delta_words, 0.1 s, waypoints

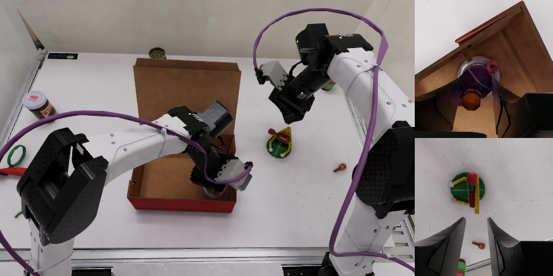R 246 568 411, -24 96 16, 48 -2 88, 30. L 51 657 246, 50 81 -31, -54 2 -84, 42. Camera 702, 3 86 51, 100 -4 0

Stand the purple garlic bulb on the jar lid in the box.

R right 0 tipaway 0 open 1 L right 0 tipaway 0 open 14
